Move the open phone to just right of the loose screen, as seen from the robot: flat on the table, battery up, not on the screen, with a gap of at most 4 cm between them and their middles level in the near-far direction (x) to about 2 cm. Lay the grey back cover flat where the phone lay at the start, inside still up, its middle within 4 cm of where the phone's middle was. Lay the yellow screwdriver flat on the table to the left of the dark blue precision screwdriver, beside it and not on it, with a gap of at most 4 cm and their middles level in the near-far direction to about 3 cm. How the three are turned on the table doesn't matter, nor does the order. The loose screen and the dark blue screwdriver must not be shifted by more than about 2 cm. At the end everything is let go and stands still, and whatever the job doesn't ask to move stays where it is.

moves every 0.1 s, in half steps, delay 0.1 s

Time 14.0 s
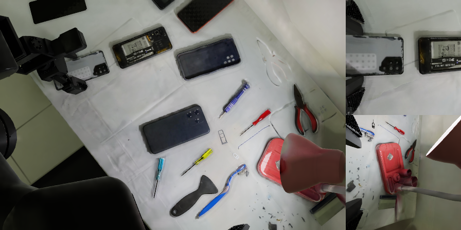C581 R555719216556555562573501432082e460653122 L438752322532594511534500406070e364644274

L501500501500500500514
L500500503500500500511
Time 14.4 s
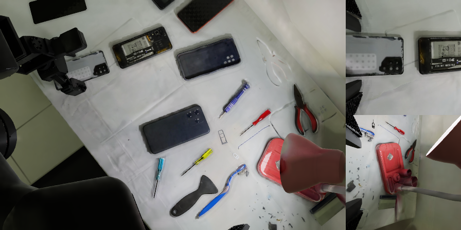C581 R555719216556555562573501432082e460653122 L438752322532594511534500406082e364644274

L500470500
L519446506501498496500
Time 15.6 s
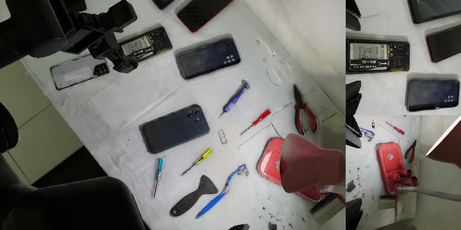C581 R555719216556555562573501432082e460653122 L475741336543588519539500408083e383663286

L506502500
hold
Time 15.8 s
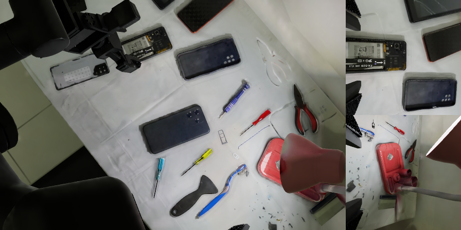C581 R555719216556555562573501432082e460653122 L476741336543588519539500408083e384663286

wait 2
L507512501
L513524504
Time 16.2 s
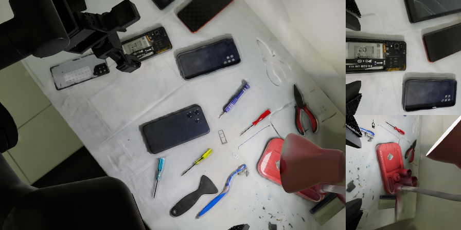C581 R555719216556555562573501432082e460653122 L476741337543588519539500408083e384663286

L519534506
L520538508
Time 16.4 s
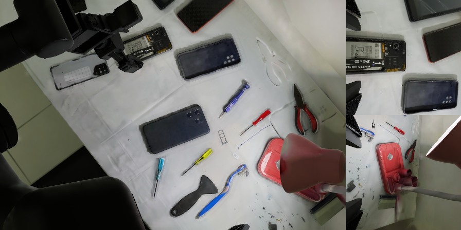C581 R555719216556555562573501432082e460653122 L478745337543588519540501408083e386664287

L519534506
L516528504
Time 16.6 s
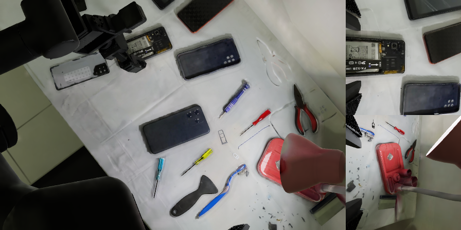C581 R555719216556555562573501432082e460653122 L479748338543588519540501408083e388665288

L511518502
L508512500
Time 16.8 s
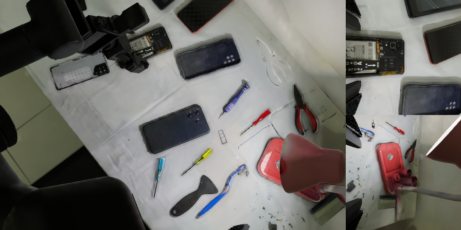C581 R555719216556555562573501432082e460653122 L480750339543588519540501408083e389666288

L506506500
hold
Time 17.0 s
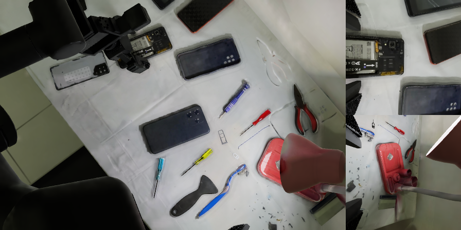C581 R555719216556555562573501432082e460653122 L481751339543588519540501408083e390667289

hold
hold
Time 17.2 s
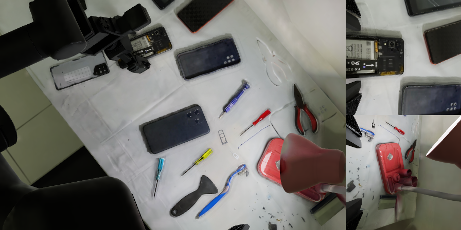C581 R555719216556555562573501432082e460653122 L481752339543588519540501408083e390667289

L501500499499500499475
L501500499499500499475
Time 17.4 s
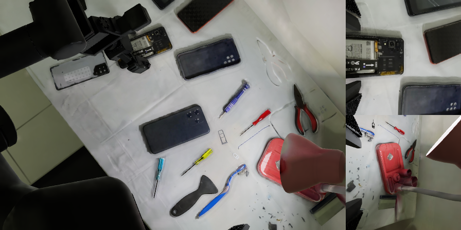C581 R555719216556555562573501432082e460653122 L481752339544588519539500408081e390667289

L500500500500500500478
L499500499500500500486
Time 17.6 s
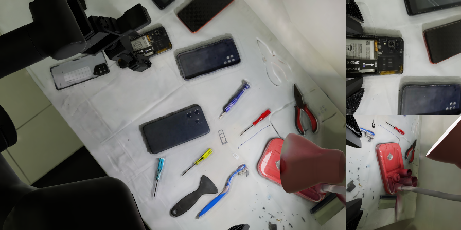C581 R555719216556555562573501432082e460653122 L481752339544588519539500408073e390667289

L499500499500500500486
L500500500500500500486
L500484500
L500470500
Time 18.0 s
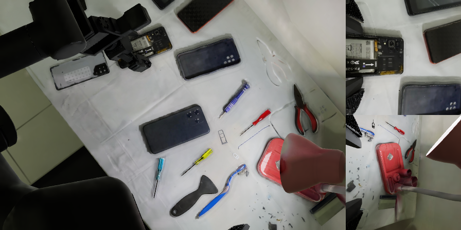C581 R555719216556555562573501432082e460653122 L481751338543588518539500408073e390667289

L483444506
L461428510500504500490
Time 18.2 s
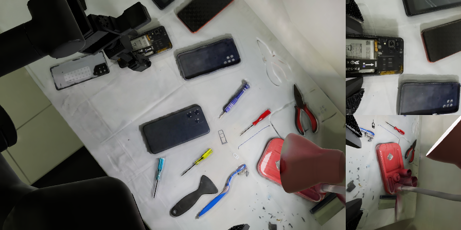C581 R555719216556555562573501432082e460653122 L481747338544588518539499408073e389666289

L419448520501506501490
L384478526501506501490
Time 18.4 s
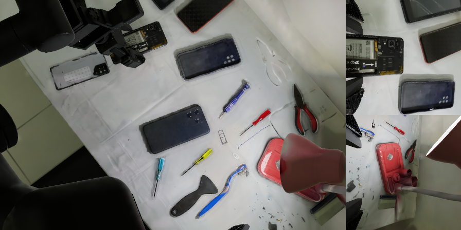C581 R555719216556555562573501432082e460653122 L476740339545588517538499407073e384662289

L361500524500506503490
L364502524502506504490
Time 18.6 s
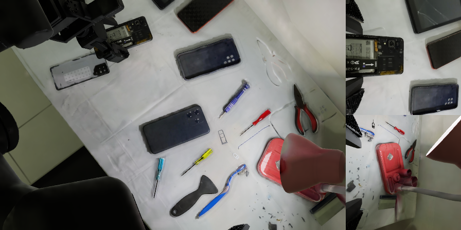C581 R555719216556555562573501432082e460653122 L465739342546587516535499406073e376654287

L374504522502504504490
L383504520500504503490
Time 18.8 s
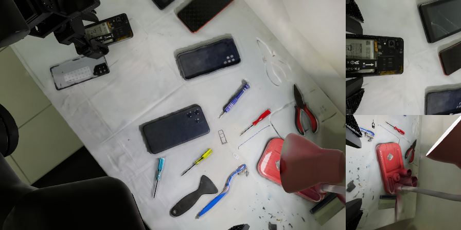C581 R555719216556555562573501432082e460653122 L453739344546588516533500406073e369647284

L399512518500504503490
L412520516
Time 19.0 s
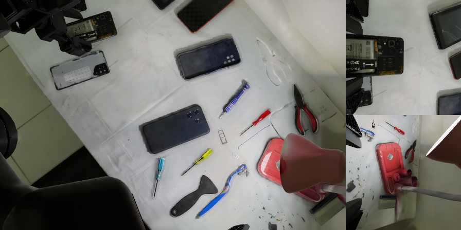C581 R555719216556555562573501432082e460653122 L439739347545588515531500405073e365642281

L441534508499504501490
L461546504
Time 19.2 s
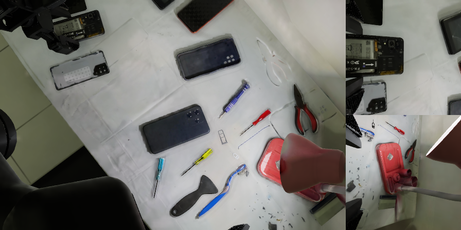C581 R555719216556555562573501432082e460653122 L433743348545588514530500405073e364641280

L485546502
L499540501
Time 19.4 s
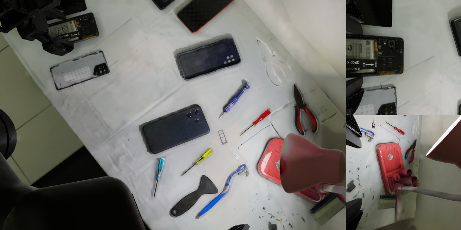C581 R555719216556555562573501432082e460653122 L430748347545588513530499405073e365642280

L506526503
L503516503
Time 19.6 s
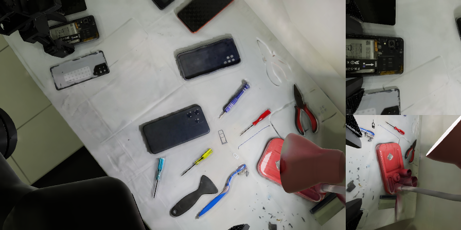C581 R555719216556555562573501432082e460653122 L430751347545588513530499405073e366643281

L502506504
L502500504
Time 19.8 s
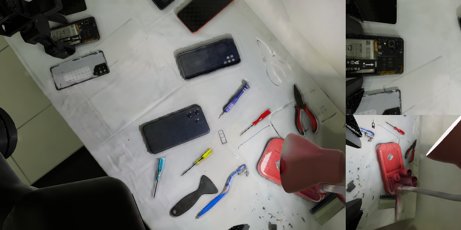C581 R555719216556555562573501432082e460653122 L431752347545588513530499404073e366644281

hold
hold
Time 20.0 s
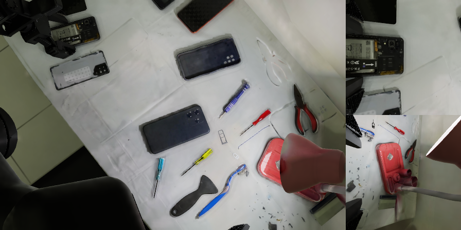C581 R555719216556555562573501432082e460653122 L431752348545588513530499404073e366644281

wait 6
L500500500500500500514
L500500500500500500511
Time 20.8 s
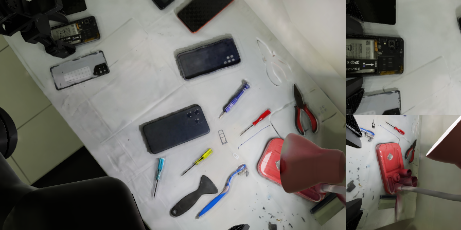C581 R555719216556555562573501432082e460653122 L431751348545588513529499404073e366644281

L500500500500500500509
L500500500500500500506
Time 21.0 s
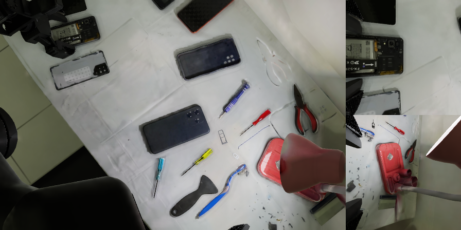C581 R555719216556555562573501432082e460653122 L431751348545588513529499404080e366644281

L500484500
L500468500
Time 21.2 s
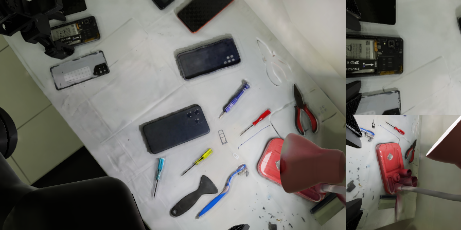C581 R555719216556555562573501432082e460653122 L431751348545588514529500404083e366644281

L516444480501496499500
L531430461501492499500
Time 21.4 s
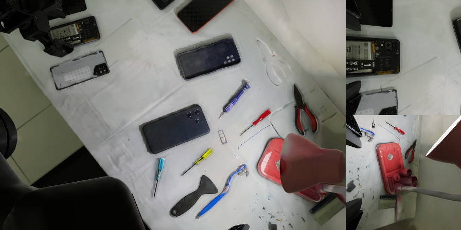C581 R555719216556555562573501432082e460653122 L432747348545588514530500405083e365642280

L562452429501490496500
L583482413501490496500
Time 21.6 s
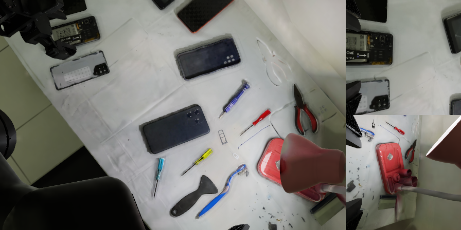C581 R555719216556555562573501432082e460653122 L436740344545588517533501406083e363641276

L596500393498490496500
L602498395500490494500
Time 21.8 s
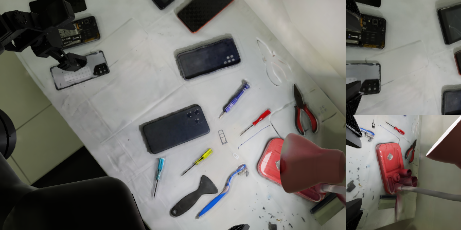C581 R555719216556555562573501432082e460653122 L444739335545587520537502407083e364644271

L603498394498490493500
L605500395498490493500
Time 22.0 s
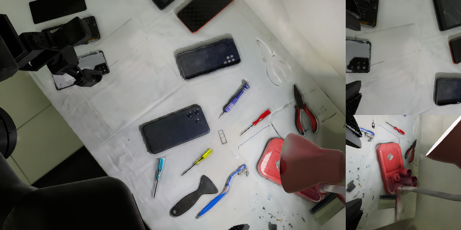C581 R555719216556555562573501432082e460653122 L453739325545587522541502409083e366649267

L605500395500490492500
L606498394500490492500
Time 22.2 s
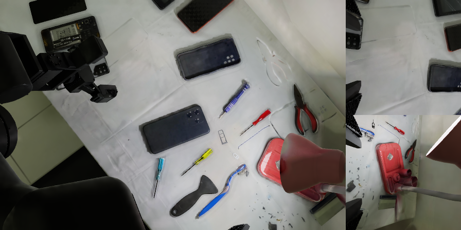C581 R555719216556555562573501432082e460653122 L466740313546585526546502411083e371657260

L603500394500490494500
L606498394500490494500
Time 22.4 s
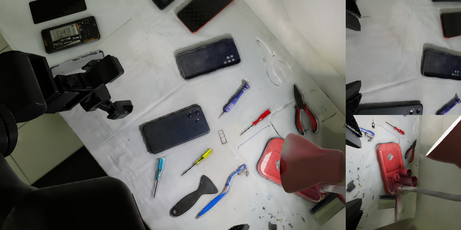C581 R555719216556555562573501432082e460653122 L475740303545585528550502413083e376663255

L606498394498490493500
L606496391498490493500
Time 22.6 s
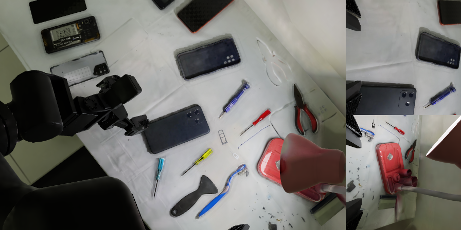C581 R555719216556555562573501432082e460653122 L485740293545584531554502416083e383668248

L602498392500490494500
L603500391498490493500e569532460
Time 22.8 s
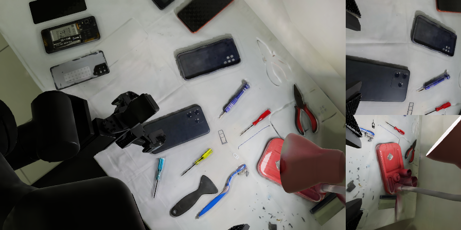C581 R555719216556555562573501432082e460653122 L492740286545583533557502418083e389671244

L600500394498490493500e567528472
L596500398498492496500
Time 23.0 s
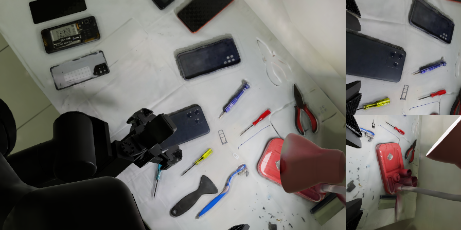C581 R555719216556555562573501432082e460653122 L504740274545582536561502421083e397675239

L581498415498494496500
L568498429498494496500e549516488
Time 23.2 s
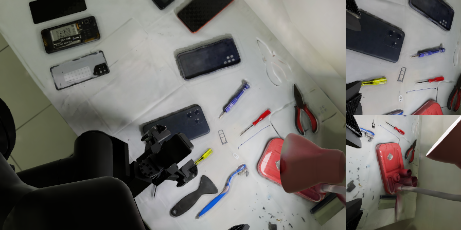C581 R555719216556555562573501432082e460653122 L513740265545581537563501423083e403676236

L543500453e532514510
L533500468
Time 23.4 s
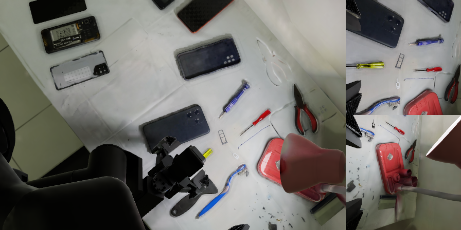C581 R555719216556555562573501432082e460653122 L517740260544581538565500424083e407678235

L516498485
L507498493
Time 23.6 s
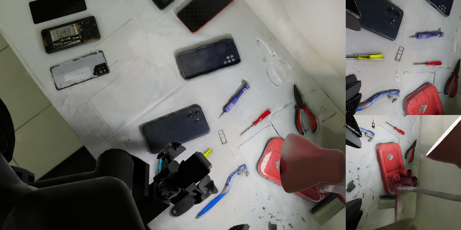C581 R555719216556555562573501432082e460653122 L519740258545581538564500423083e409678236

hold
hold
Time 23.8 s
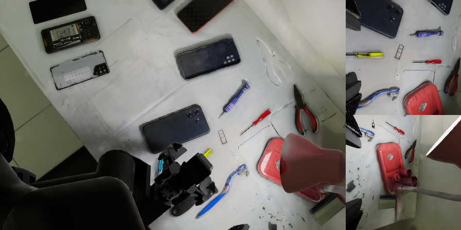C581 R555719216556555562573501432082e460653122 L519740258545581538564500423083e409678236

L504508504501498499460
L510516509501498499460
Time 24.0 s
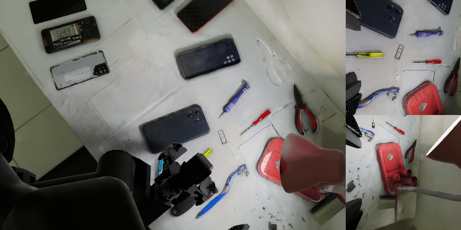C581 R555719216556555562573501432082e460653122 L519740259545581538565500424081e409678236

L513524512500500500460e510514539
L516526518500502500464e513518550
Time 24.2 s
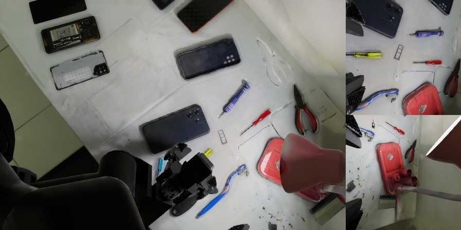C581 R555719216556555562573501432082e460653122 L520743260545581538565500424050e410680239

L516524518500502500481
L513518509499500499491
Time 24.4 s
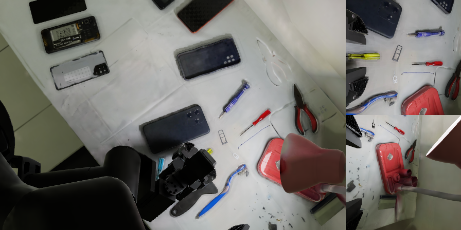C581 R555719216556555562573501432082e460653122 L522745261545581539565500424038e411681241

L509512505e506510538
L504510504e505510548
